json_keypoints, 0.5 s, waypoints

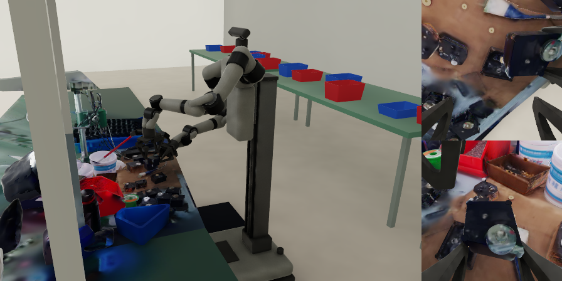R 474 13 85, 80 48 -35, 51 -86 0, 50. L 516 83 147, -6 -4 -100, -82 -57 7, 80. Base. Camera 815 1724 814, -32 -88 -34, -94 34 0
{"right": {"points": [378.1, -44.6, 127.2, 456.5, 43.1, 85.0, 492.4, -17.2, 84.7]}, "left": {"points": [523.2, 88.5, 267.0, 475.1, 54.4, 151.0, 557.1, 111.9, 143.6]}, "base": [0.0, 0.0, 0.000]}

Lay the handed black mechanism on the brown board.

{"right": {"points": [357.6, -85.9, 129.3, 452.9, -27.3, 83.6, 464.6, -53.3, 83.4]}, "left": {"points": [521.6, 97.3, 272.9, 473.4, 63.6, 156.6, 556.8, 121.7, 149.8]}, "base": [-0.2, 0.1, 0.000]}
